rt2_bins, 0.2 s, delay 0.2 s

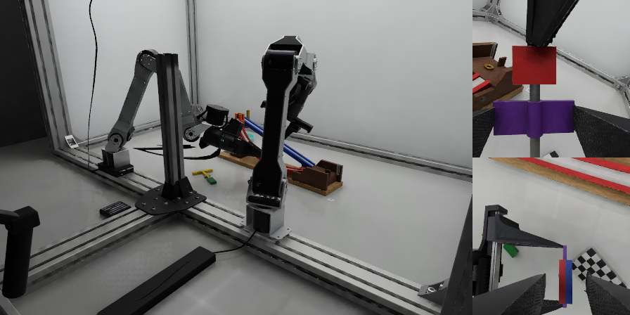R 284 -133 162, -16 36 -92, 24 -89 -39, 32. L 256 -106 114, 32 -92 -24, -85 -38 36, 62. Camera -594 -693 500, 72 59 -36, 63 -78 0

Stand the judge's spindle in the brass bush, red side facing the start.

0 128 129 124 128 128 128 162 128 128 128 128 128 128 197
